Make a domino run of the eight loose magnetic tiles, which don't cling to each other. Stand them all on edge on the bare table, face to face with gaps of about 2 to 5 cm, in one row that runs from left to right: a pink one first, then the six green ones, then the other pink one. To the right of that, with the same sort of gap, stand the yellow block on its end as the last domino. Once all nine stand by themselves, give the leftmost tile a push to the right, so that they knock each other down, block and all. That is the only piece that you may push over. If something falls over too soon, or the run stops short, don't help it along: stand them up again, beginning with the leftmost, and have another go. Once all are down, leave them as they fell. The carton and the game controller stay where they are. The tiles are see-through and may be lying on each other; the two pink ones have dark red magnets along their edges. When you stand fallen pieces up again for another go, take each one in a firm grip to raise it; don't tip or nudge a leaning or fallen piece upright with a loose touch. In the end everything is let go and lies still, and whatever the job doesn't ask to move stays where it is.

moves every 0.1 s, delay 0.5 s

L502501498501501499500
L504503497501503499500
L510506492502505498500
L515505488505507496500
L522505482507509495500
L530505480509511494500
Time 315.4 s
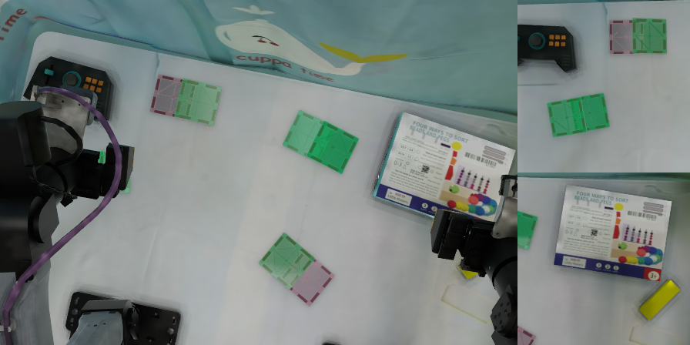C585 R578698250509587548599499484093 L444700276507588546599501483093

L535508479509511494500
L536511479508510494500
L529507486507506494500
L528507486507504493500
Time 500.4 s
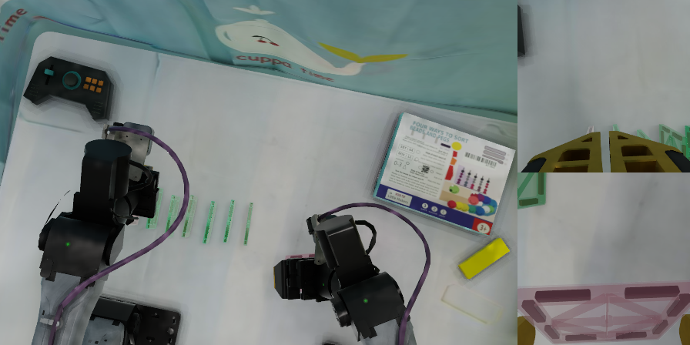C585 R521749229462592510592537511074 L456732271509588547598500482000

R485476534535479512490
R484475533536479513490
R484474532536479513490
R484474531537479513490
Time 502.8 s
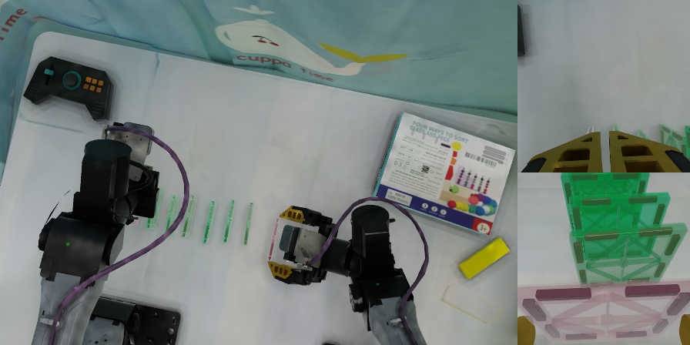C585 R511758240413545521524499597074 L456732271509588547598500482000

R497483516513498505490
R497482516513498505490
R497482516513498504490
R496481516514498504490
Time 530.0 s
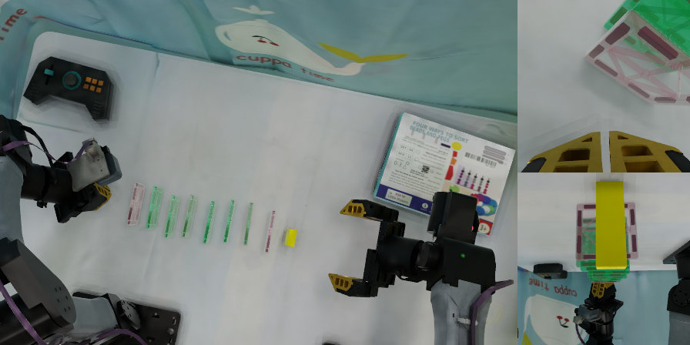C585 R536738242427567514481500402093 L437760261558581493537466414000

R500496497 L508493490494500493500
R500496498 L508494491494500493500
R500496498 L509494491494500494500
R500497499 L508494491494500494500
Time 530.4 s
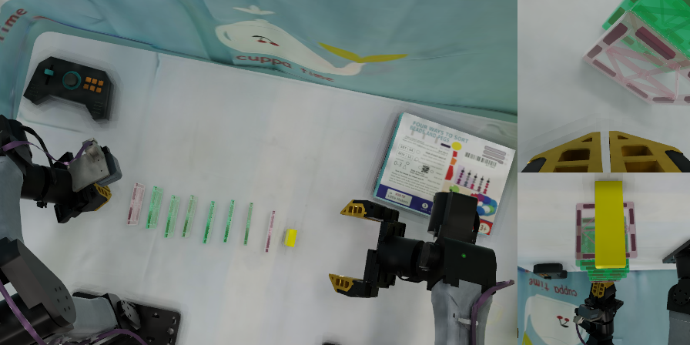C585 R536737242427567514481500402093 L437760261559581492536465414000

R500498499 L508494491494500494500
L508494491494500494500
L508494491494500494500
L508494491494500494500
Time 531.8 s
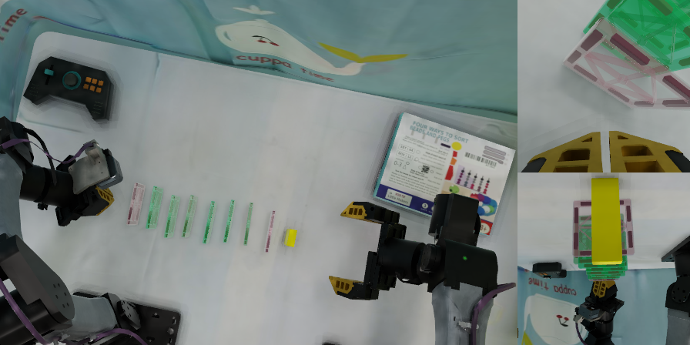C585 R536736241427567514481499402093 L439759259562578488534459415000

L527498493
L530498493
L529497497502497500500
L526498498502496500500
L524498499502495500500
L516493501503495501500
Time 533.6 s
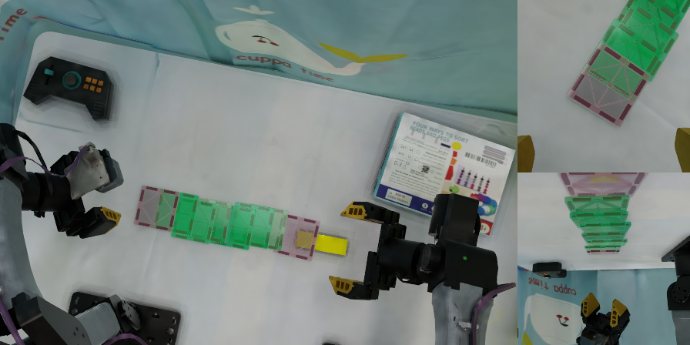C585 R536736241427567514481499402093 L441740260561579504537476410086

L502493499503499500500
L501493500503499500500
L501493500503499500500
L501493500504499500500
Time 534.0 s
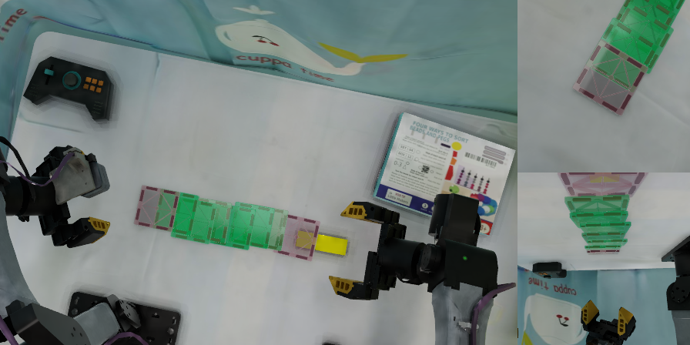C585 R536736241427567514481499402093 L439738259562578504534478409092

L501493500504499501500
L501493500503499501500
L501493500503499501500
L501493500503499501500
L501493500503499501500
L501493500503499501500
L501494500503499500500
L501496500
L501498501
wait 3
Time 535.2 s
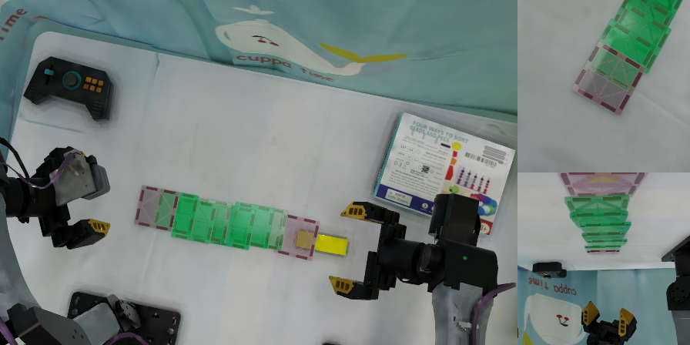C585 R536736241427567514481499402093 L439737259561579505534480408092

hold
hold
hold
hold
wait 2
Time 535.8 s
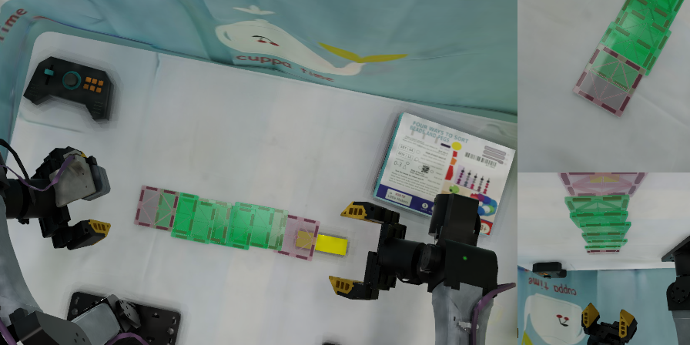C585 R536736241427567514481499402093 L440736259562578506534480408092

hold
hold
hold
hold
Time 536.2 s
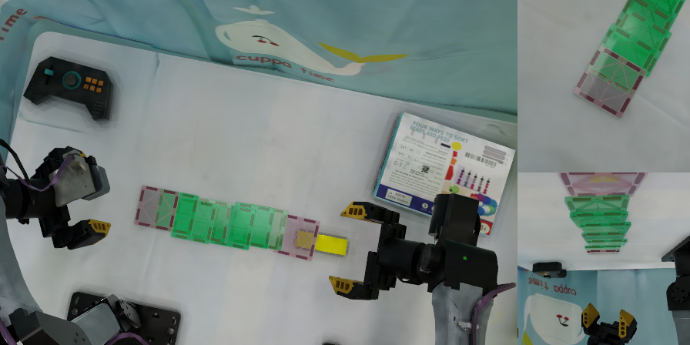C585 R536736241427567514481499402093 L440736259562578506534480408092

done
